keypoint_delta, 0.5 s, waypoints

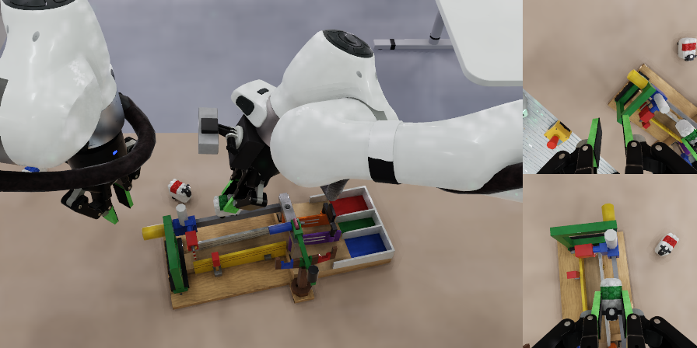R -50 693 492, -46 89 -6, -13 0 99, 26. L -213 616 424, -1 100 -1, 53 1 85, 29. Camera 836, 0 79 62, 100 0 0

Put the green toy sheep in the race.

R490538469502500515506500465 L500500498502500504498500496
